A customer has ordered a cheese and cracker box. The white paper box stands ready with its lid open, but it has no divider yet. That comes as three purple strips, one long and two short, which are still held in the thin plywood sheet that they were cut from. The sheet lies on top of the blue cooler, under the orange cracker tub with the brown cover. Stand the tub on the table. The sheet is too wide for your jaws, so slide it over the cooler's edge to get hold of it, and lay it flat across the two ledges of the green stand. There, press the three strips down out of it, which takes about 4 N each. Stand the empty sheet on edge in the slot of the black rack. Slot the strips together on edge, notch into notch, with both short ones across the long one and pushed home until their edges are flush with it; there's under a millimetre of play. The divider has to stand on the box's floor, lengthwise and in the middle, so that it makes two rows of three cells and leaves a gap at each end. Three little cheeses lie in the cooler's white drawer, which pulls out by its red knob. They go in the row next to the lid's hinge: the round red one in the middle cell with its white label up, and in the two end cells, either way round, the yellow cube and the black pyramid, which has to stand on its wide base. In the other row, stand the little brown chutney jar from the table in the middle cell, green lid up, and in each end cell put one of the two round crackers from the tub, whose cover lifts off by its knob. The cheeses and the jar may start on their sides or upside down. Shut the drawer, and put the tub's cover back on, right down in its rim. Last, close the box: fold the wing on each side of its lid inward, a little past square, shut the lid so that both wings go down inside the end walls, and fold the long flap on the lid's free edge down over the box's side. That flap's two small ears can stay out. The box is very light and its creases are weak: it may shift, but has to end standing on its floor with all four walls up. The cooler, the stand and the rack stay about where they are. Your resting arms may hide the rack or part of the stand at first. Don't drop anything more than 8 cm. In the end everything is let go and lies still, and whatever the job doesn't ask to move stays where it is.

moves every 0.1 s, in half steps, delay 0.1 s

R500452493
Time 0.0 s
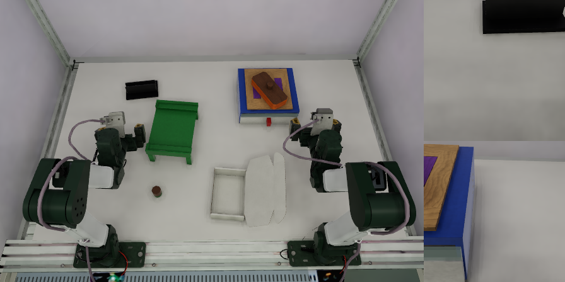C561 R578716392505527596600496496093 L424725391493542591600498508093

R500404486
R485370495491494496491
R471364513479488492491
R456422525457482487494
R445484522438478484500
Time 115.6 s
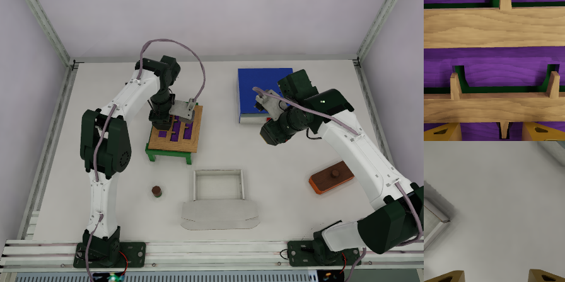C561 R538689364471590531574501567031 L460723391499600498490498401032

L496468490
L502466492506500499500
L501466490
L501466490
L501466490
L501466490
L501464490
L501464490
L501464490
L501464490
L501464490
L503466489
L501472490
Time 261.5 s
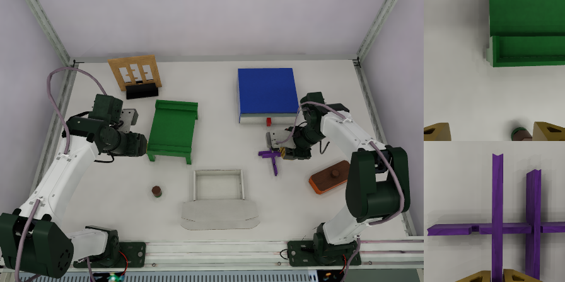C561 R553725365462592504493493599005 L441705359516593533599487489043

R494526475483498511500 L469506470485512526500
R496522479486498508500 L471506469485512526500
R497516480488500507500 L475504471485510521500
R498514482488500507500 L480502472486508516500
R497514483488500507500 L486502473487506513500
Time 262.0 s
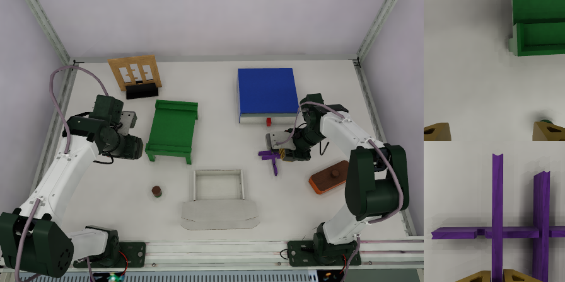C561 R553727364460592502493495600005 L438706358508595531599496486043

R497514483490500506500 L490502476487506510500
R497514483490500506500 L490500476489506509500
R497514483490500506500 L492500476488504507500
R497514483490500506500 L492500476488504507500
R497514483490500506500 L492500476488504507500
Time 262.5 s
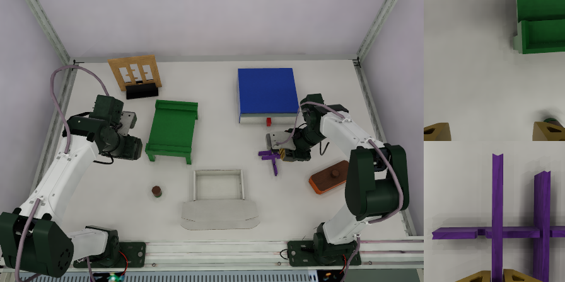C561 R553727364460592502493495600005 L437706358507595531599497485043

R497514483490500506500 L492500476488504507500
R498512485490500506500 L492500476488504507500
R498508489492498503500 L494500475488504507500
R499502494 L494500475488504507500
R499500494 L494502478489504505500
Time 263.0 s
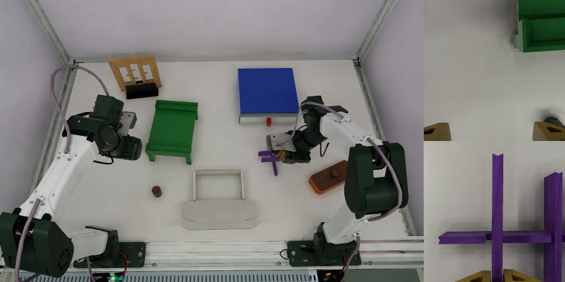C561 R553728362458591499493498600005 L437705357506595530599498484043

R499500494 L494502478489502505500
R499498494 L493502481489502505500
R499498494 L493502481489502505500
R499498494 L493502481490502504500
R499498494 L493502481490502504500
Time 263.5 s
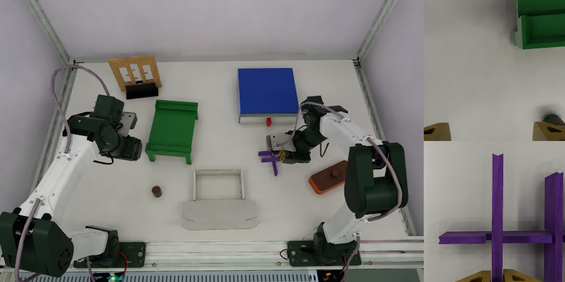C561 R553729362458591499493498600005 L437705357506595529599499484043

R499498494 L493502481490502504500
R499498494 L493502481490502504500
R499498494 L496502482490502504500
R500498496 L496502482490502504500
L493502481490502504500
L493502481490500504500
L493502481490500504500
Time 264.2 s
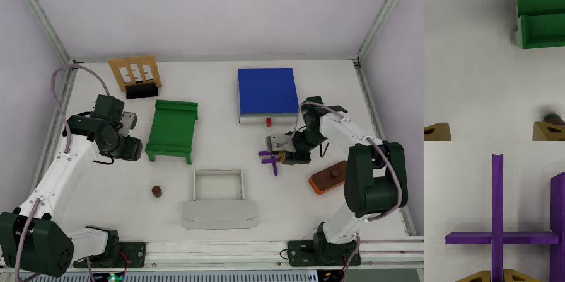C561 R553729361458591497492500600005 L437705357506595529599499484043

L493502481490502504500
R501504502 L493502481490500504500
R503510501501498502500 L494502483490500504500
R503510501 L494502483490502504500
R501508502 L493502481490500504500
R504506502 L493502481490500504500
R504506502 L494502483490500504500
R504506502 L493502481490500504500
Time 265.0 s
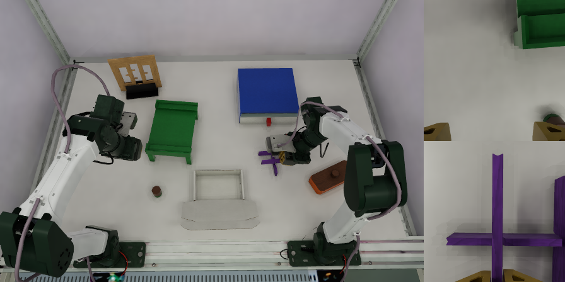C561 R553729361458591496491500600005 L437705357506595529599499484043

R504506502 L493502481490500504500
R504506502 L493502481490500504500
R501506502 L493502481490500504500
R501506502 L493502481490500504500
R499504503 L495500484492500503500
L495500489495500503500
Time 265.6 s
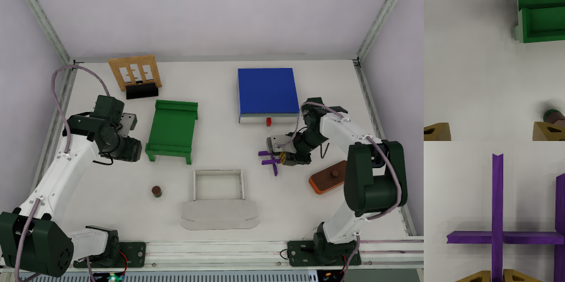C561 R553730361458591496491500600005 L437706356506596527599499484043

L497500495
L498502497
hold
hold
hold
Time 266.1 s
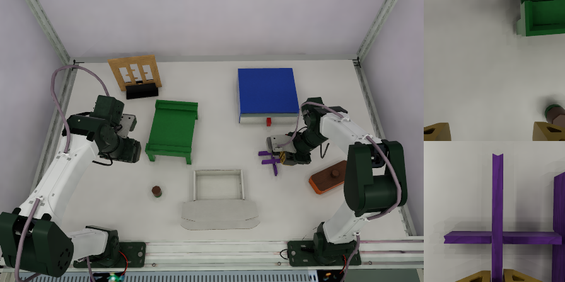C561 R553730362458591497491499600005 L436706355505596526599499484043

hold
hold
R499502503502500499500
R500504507504500500500
R500508507
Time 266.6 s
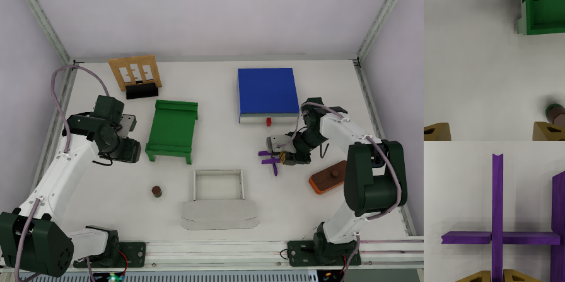C561 R553730362458591498491498600005 L436706355504596526599500484043

R500512504
R500514504
R499516503
R501512502
R502508499
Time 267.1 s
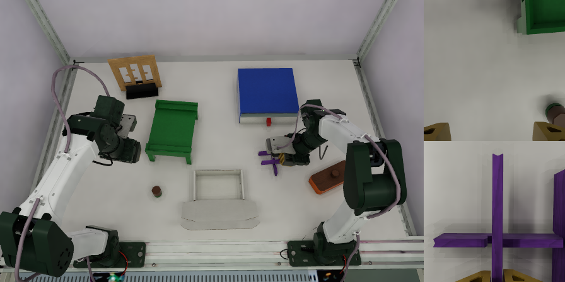C561 R553733362458591498491498600005 L436706355504597526599500484043

R501506497499500498500
R501504497
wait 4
R500508500
R500512500
R500516500
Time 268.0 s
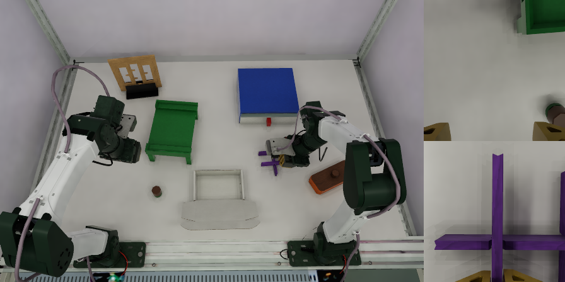C561 R553734361458591498491498600005 L436706355504597526599500484043

R501516502
R501516502
R501516502
R499512503
R500506504
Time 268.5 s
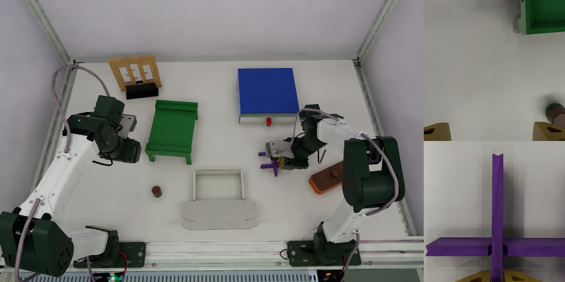C561 R553737361458591497491499600005 L436706355504597526599500484043

R500502504
R500502504
R500502504
R500502504
R500502504
R500502504
R500502504
R500502504
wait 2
R501502502500500500520
R501502502500500500520
R500500500500500500514
R500494496
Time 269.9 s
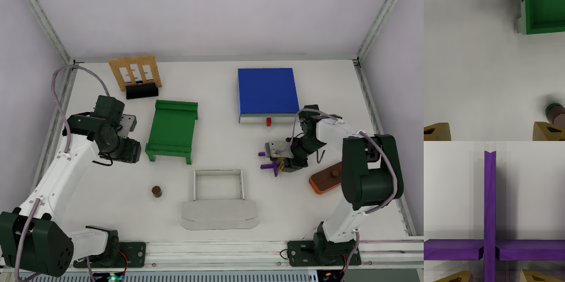C561 R553739362458591498491498600023 L436706355504597526599500484043

R501494494
R503494493
R502494492
R502494492
R502494492
R502494492
R502492492
R502494492
R502494492
R502494492
R500494493
R500494493
R500494493
R502494492
R502494492
R500494493
R500494493
R502494492
R500494493
R500494493
R502494492
R502494492
R500494493
R500494493
R500494493
R500494493
R500494493
R501494494
R501494497
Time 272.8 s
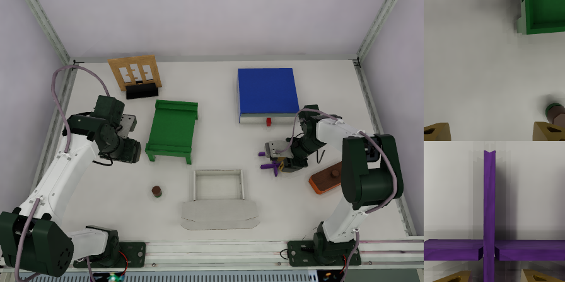C561 R553739362458591497491499600024 L436706355504597526599500484043

R501494497
R500494500
R501494502
R501494502
R501486502
R501480502
R499474503
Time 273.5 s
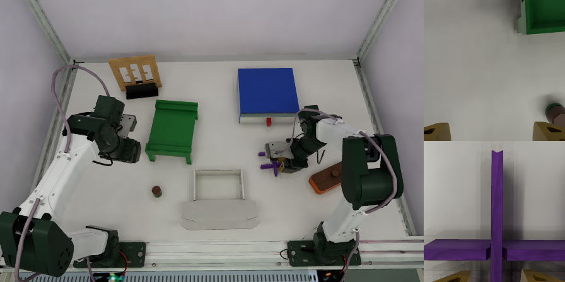C561 R553739361458591496491500600024 L436706355504597526599500484043

R500466507
R499464510
R500460514507500500500
R500432514507506500500
R498404515504512500500
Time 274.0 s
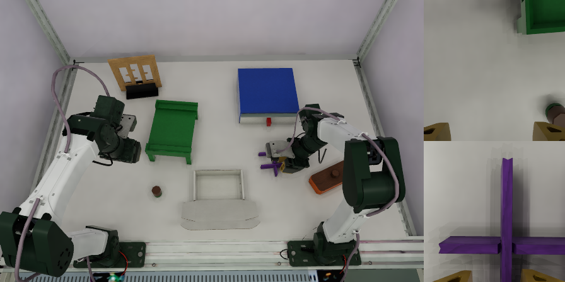C561 R553734360458591495491501600024 L436706355504597526599500484043

R496410517504528500500
R495434515502544499500
R495468508497554499500
R496486509494560499500
R494498513496560498500
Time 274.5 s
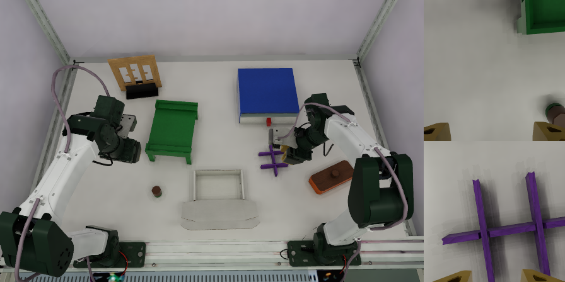C561 R553722361458590506514500599024 L436706355504597526599500484043

R493498523501562497500
R494496532505562497500
R493494535508564497500
R495494538510564496500
R496492540512566497500
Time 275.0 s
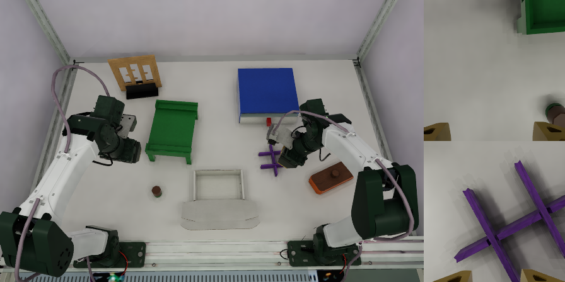C561 R551724361464592514546505588024 L436706355504597526599500484043

R496492543512566497500
R496490543512566497500
R497488544512566497500
R499488543513568499500
R499488543515568498500
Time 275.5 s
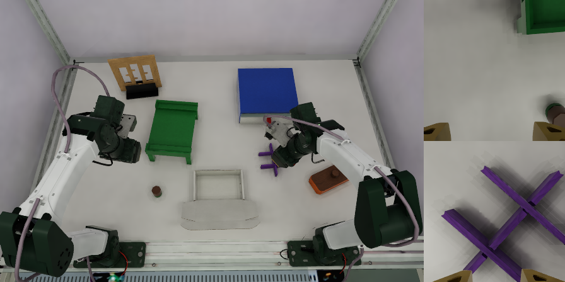C561 R550724363474594523574504567024 L436706355504597526599500484043

R498488542515568498500
R499486543515568498500
R499484543515568498500
R500484545517568497500
R498484546517568497500
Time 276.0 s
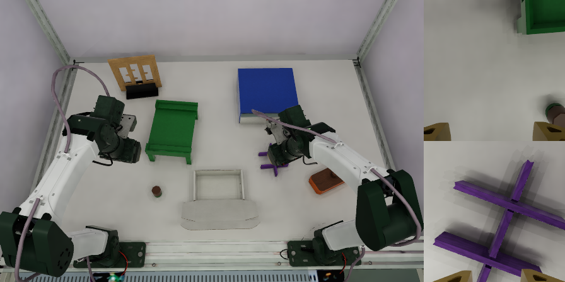C561 R549725363486595529593502536024 L436706355504597526599500484043

R499490543515558498500
R498494542513548499500
R499496536512538500500
R496496531512526500500
R494496528510516501500
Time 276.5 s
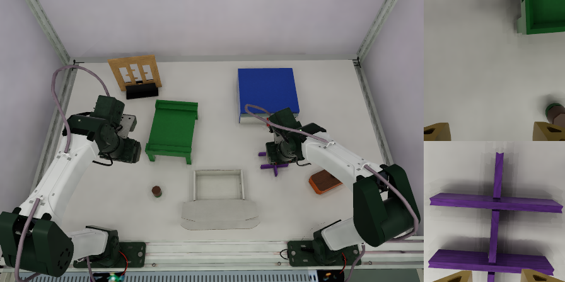C561 R549727363495595529599501512024 L436706355504597526599500484043

R492496526510510501500
R494496528511506498500
R494494528511504498500
R494494528511504498500
R494492528512504500500
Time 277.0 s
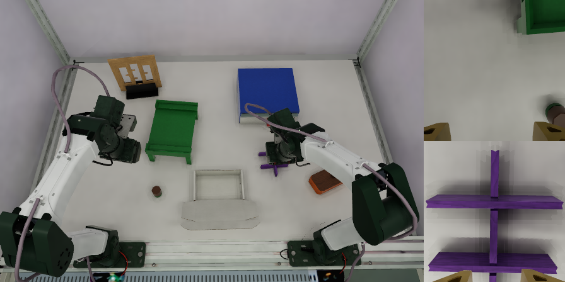C561 R549728363496596529600502509024 L436706355504597526599500484043

R494492528512504500500
R494492528512504500500
R494492528512504500500
R494492528512504500500
R494492528511502498500
R494492525511502498500
R495490519509500499500
R496488517507500500500
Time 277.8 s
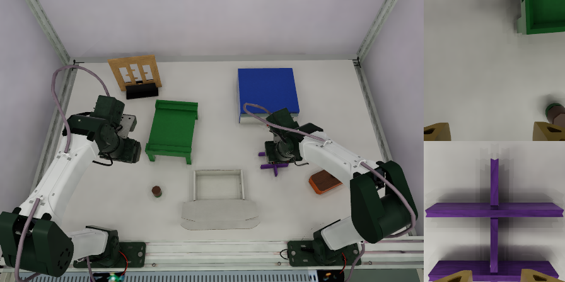C561 R549728365497595531600501508024 L436706355504597526599500484043

R497490514507500500500
R497490514507500500500
R497490514507500500500
R497490514
R497490511
R497490511
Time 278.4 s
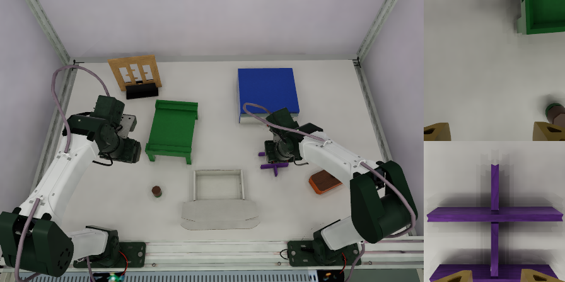C561 R549728365497595532600501508024 L436706355504597526599500484043

R497490511
R497490511
R497490511
R497490511
R497492511
R496492509
R497492507
R499494506
R499494506
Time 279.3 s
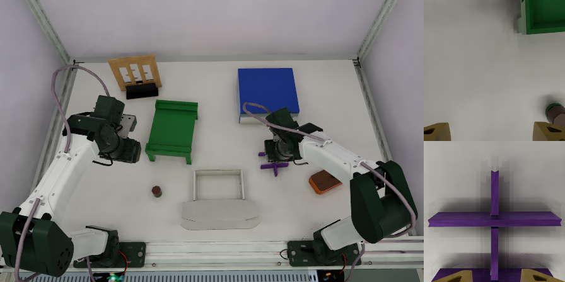C561 R549727366497594533600501508024 L436706355504597526599500484043

R499494506
R499494506
R498494504
R499496503
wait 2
R500512500
R500524500
R500536500
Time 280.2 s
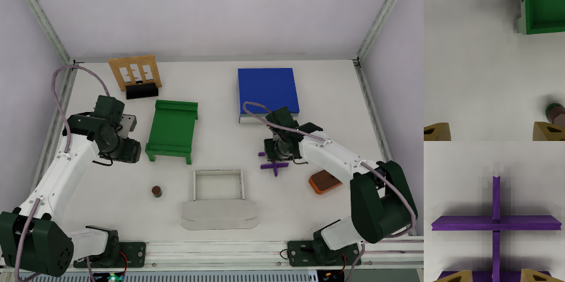C561 R548727368496593535600501508024 L436706355504597526599500484043

R503548493
R505552485493500497500
R507546484493500497500
R506540487494500499500
R506538487494500499500
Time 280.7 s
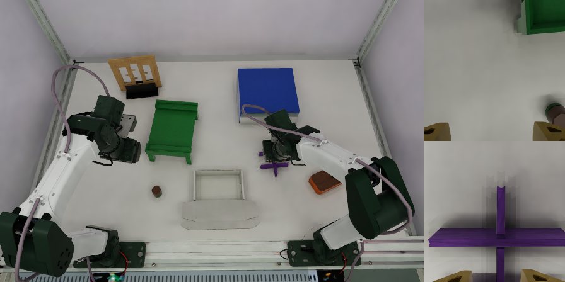C561 R548731369495593536600502508024 L436706355504597526599500484043

R507540484493500497500
R507542481493500497500
R507540481493500497500
R509536480493500497500
R508530483493500497500
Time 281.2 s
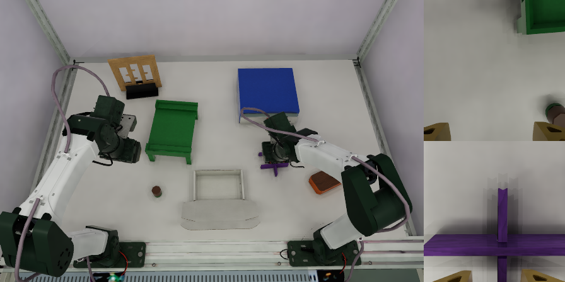C561 R548734369495593537600502508024 L436706355504597526599500484043

R508526483493500497500
R507526481493500497500
R509526480491500496500
R509526480491500496500
R510526478491500496500
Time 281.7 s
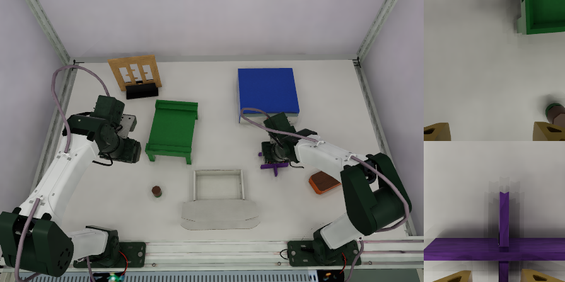C561 R547734369495593537600502508024 L436706355504597526599500484043

R509524480491500496500
R509522480493500497500
R509522480493500497500
R509522480493500497500
R509522480492500495500
R511522479491500496500
R509520480493500497500
R507518481493500497500
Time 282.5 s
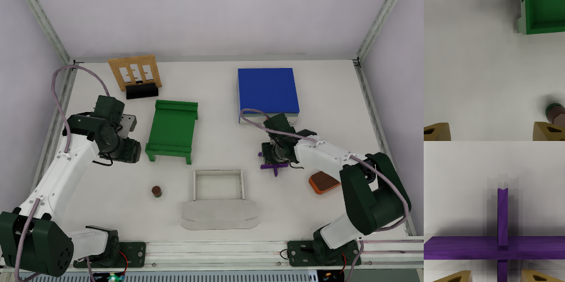C561 R548735369495593537600502508024 L436706355504597526599500484043

R508518483493500497500
R505516485493500497500
R505516485493500497500
R506516487494500499500
R506516487494500499500
R506516487494500499500
R508516486493500497500
R508516486493500497500
R506514487494500499500
R506512487
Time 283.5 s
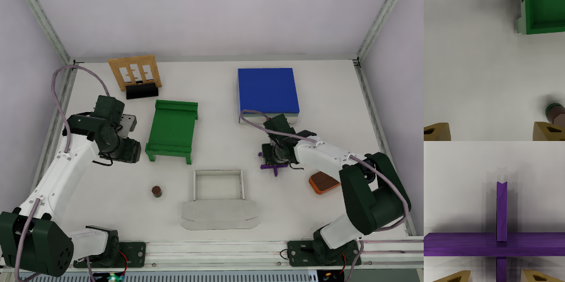C561 R548736368496593536600501508024 L436706355504597526599500484043

R504512488
R505510490
R504510491
R504510491
R504510491
R504510491
R504510491
R504510491
R503508493
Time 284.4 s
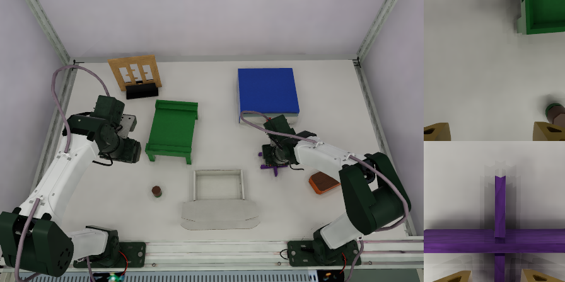C561 R548737367496594535600501508024 L436706355504597526599500484043

R502504496
hold
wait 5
R500502496497500499492
R498502497497500499492
R501502497497500499487
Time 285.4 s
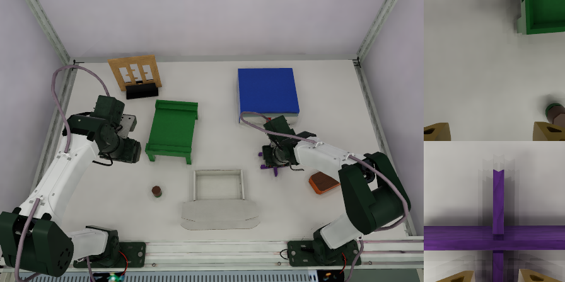C561 R548737367496594534600501508017 L436706355504597526599500484043

R501500497498500501489
R501500497500500500492
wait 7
R501482497
R501464497
R501428497
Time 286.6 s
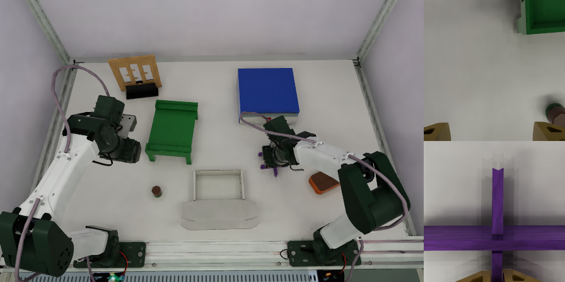C561 R549737366497594534600500508004 L436706355504597526599500484043

R498388501
R480370503504486502497
R465372493504474502497
R454416472500458500497
R446448458496448498497
